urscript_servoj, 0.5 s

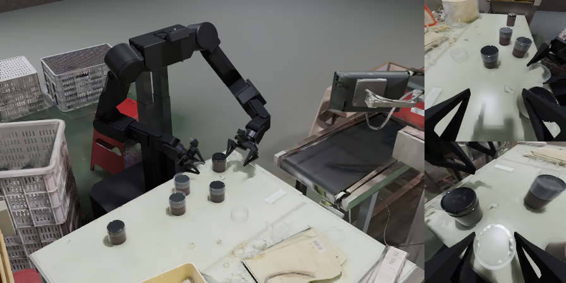R joints 26 4 20 -108 6 10 27, 255 -34 42, 71 42 -56, 50 -86 -1, 70. L joints 20 -29 -32 83 31 -57 -27, 376 68 100, 12 -84 -52, -99 -14 0, 93. Camera 1447 -1054 1251, -61 56 -56, 68 74 0
servoj([0.4460, 0.0676, 0.3555, -1.8866, 0.1122, 0.1756, 0.4689]) # right
rq_move(78) # right
servoj([0.3441, -0.5069, -0.5519, 1.4561, 0.5399, -1.0035, -0.4724]) # left
rq_move(17) # left

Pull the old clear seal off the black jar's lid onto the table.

servoj([0.4374, 0.0662, 0.3516, -1.8022, 0.1262, 0.1613, 0.4075]) # right
rq_move(36) # right
servoj([0.5126, -0.3505, -0.6050, 1.3041, 0.5745, -0.9370, -0.6205]) # left
rq_move(15) # left
